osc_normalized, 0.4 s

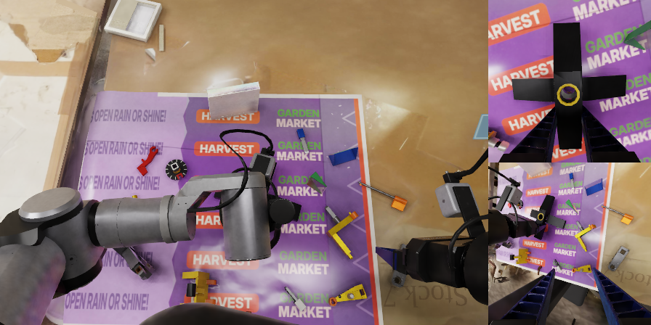R 292 -222 217, 25 43 -87, 31 -89 -35, 61. L 346 17 33, 29 -2 -96, -8 -100 0, 36. Camera 153 -4 862, 34 7 -94, 21 -98 0

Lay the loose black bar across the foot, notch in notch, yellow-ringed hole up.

[0.000, 0.000, 0.000, 0.000, 0.000, 0.000, -0.16, -0.001, 0.000, -0.051, 0.000, 0.000, 0.000, 1.00]
